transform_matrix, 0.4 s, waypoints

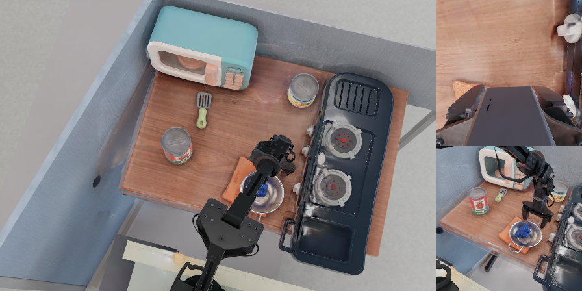R 319 -69 37, 0 0 -100, -11 -99 0, 56. Camera 7 -35 1281, 25 7 -96, 28 -96 0
matrix: 0.994 -0.105 -0.004 0.319 -0.105 -0.994 0.002 -0.069 -0.004 -0.001 -1.000 0.037; gripper: 0.056

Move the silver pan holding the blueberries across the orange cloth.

matrix: 0.994 -0.106 -0.007 0.318 -0.106 -0.994 0.002 -0.069 -0.007 -0.002 -1.000 0.033
